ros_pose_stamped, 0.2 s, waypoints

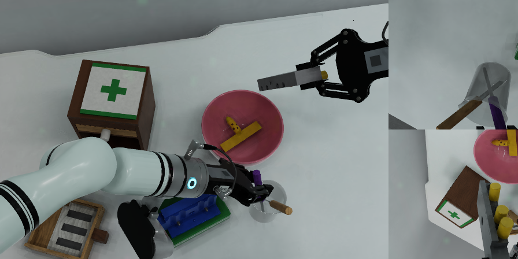R 385 -201 298, 23 83 -51, -87 -7 -49, 18. L 317 -143 100, 3 -75 -66, 86 36 -36, 27. Camera 96 1 806, 42 -8 -90, -18 -98 0
right_pose: {position: {x: 0.3852, y: -0.2010, z: 0.2977}, orientation: {x: -0.713, y: 0.500, z: 0.167, w: 0.463}}
right_gripper: {position: 0.0179}
left_pose: {position: {x: 0.3168, y: -0.1429, z: 0.1002}, orientation: {x: 0.444, y: 0.796, z: -0.349, w: 0.216}}
left_gripper: {position: 0.0273}

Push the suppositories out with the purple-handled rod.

right_pose: {position: {x: 0.3750, y: -0.1932, z: 0.2846}, orientation: {x: -0.730, y: 0.464, z: 0.141, w: 0.483}}
right_gripper: {position: 0.0000}
left_pose: {position: {x: 0.3152, y: -0.1329, z: 0.1087}, orientation: {x: 0.443, y: 0.797, z: -0.350, w: 0.215}}
left_gripper: {position: 0.0281}
